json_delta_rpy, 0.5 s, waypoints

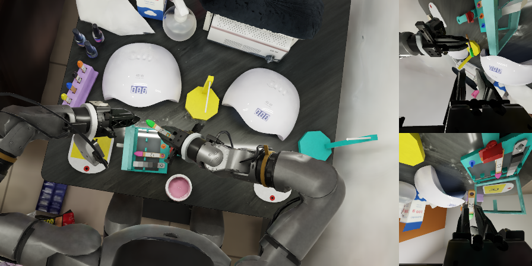R 247 45 102, 30 71 -64, -93 36 -4, 10. L 258 113 159, 31 -75 -59, 34 66 -67, 18. Camera 146 30 859, 15 -9 -99, 17 -98 11

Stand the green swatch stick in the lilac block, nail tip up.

{"right": {"position": {"x": 6.4, "y": 3.9, "z": 12.4}, "rotation": {"roll": 6.4, "pitch": -1.4, "yaw": -3.1}, "grip": 0.07}, "left": {"position": {"x": 0.0, "y": 0.2, "z": -0.1}, "rotation": {"roll": 0.1, "pitch": 0.0, "yaw": 0.0}}}
